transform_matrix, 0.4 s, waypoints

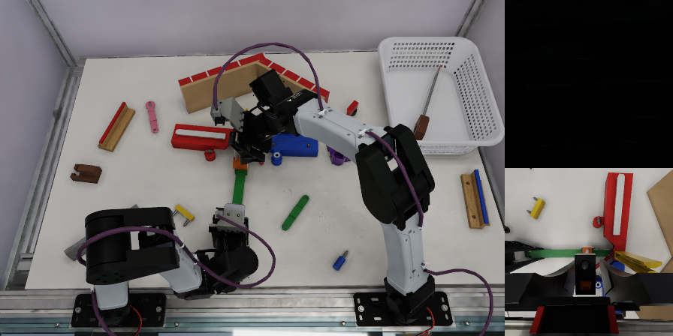R 354 35 83, 7 68 -73, 100 -9 1, 46. L 211 55 19, 98 -10 -18, 10 99 2, 24. Camera -177 -14 929, 50 3 -87, 0 -100 -3
right matrix: 0.056 0.996 0.069 0.354 0.726 -0.088 0.682 0.035 0.685 0.012 -0.728 0.083; gripper: 0.046
left matrix: -0.177 0.101 0.979 0.211 0.039 0.995 -0.095 0.055 -0.983 0.021 -0.180 0.019; gripper: 0.024

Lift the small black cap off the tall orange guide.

right matrix: 0.079 0.995 0.063 0.350 0.750 -0.101 0.654 0.027 0.657 -0.005 -0.754 0.076
left matrix: -0.179 0.113 0.977 0.209 0.039 0.993 -0.107 0.053 -0.983 0.019 -0.182 0.019; gripper: 0.000
